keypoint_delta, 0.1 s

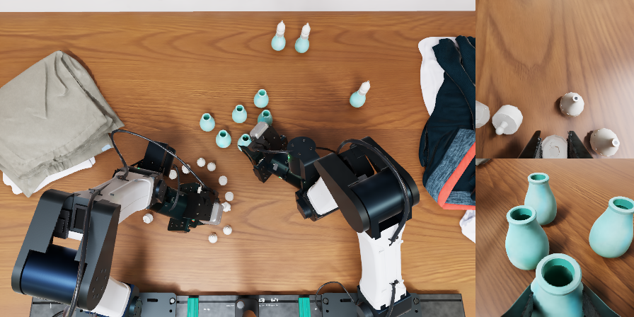R 27 884 346, -72 37 59, 65 2 76, 26. L -47 875 166, 72 68 -15, -19 -2 -98, 18. Camera 908, 1 94 33, 100 -1 0

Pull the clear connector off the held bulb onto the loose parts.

R500500500506500506493499491 L499504502504499515499498489
